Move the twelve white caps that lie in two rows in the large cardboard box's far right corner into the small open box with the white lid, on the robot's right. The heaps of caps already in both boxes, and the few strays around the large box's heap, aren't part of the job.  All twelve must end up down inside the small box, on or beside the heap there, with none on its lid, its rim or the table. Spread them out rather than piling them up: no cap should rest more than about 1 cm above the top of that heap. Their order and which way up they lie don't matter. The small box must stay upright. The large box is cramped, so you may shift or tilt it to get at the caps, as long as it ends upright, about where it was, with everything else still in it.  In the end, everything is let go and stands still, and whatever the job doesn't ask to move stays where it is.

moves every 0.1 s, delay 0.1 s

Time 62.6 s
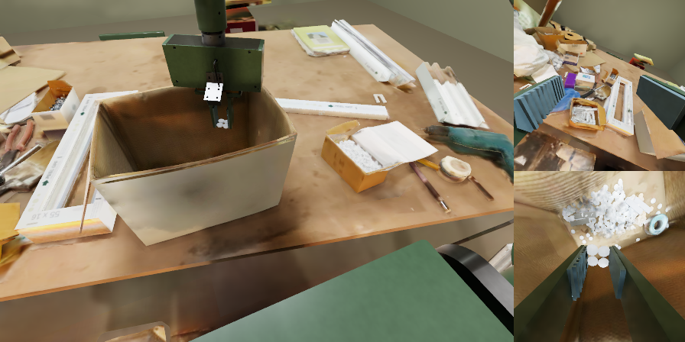C549 R485576352500600500401500510025e569505352 L360527275467536587584469545086e318549220 E479549

R538455497
R545461499e544477488
R546473504e545484490
R546482508
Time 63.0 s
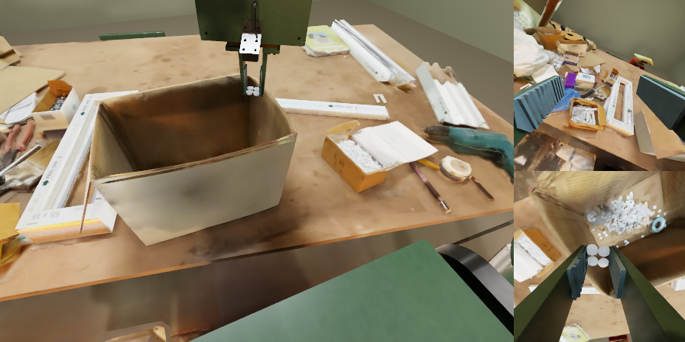C549 R502558351499600500400499510025e585497348 L360527275467536587584469545086e318549220 E479549

R549498512
R552510515
R551519516
R551525516
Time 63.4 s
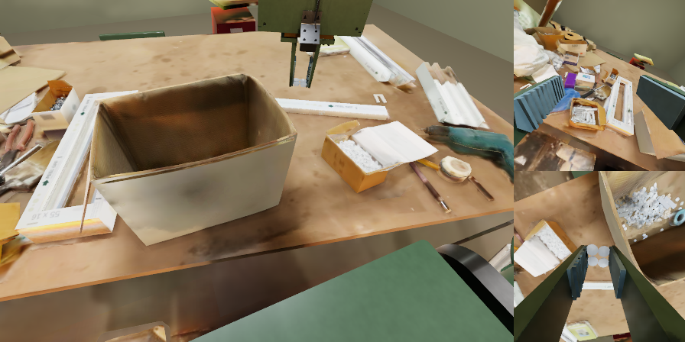C549 R524559356500600500400500510025e605498347 L360527275467536587584469545086e318549220 E479549

R550529515
R548532515
R544537513
R541541511
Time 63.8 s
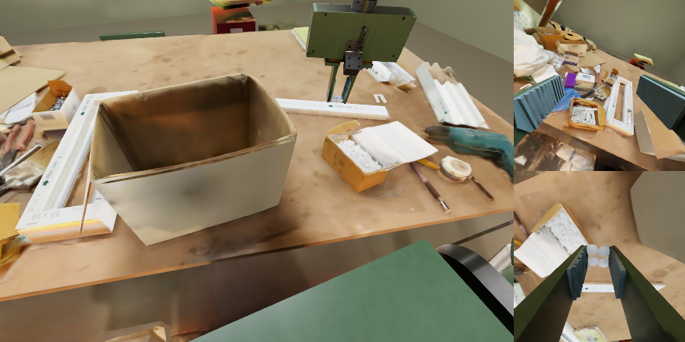C549 R544573363500600501400500510025e625507346 L359527275467536587584469545086e318549220 E479549

R535543509
R529543508e525517494
R520537506e516512496
R512532504
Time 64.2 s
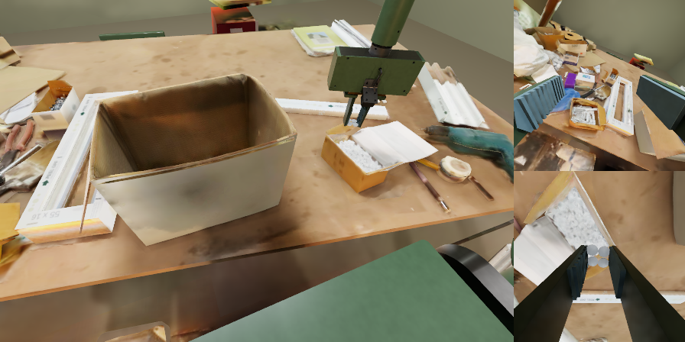C549 R558591367500600500401500510025e638516344 L359527275467536587584469545086e318549220 E479549

R507525502
R505520501
R503513500
R502507500
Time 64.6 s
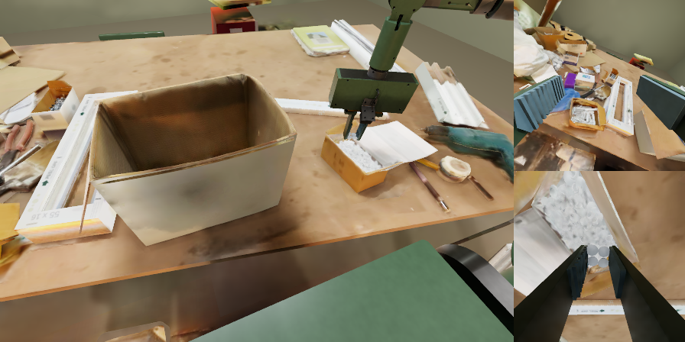C549 R561601368500600500401500510025e641520344 L359527275467536587584469545086e318549220 E479549

R501503500
hold
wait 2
R501503501
R502508500
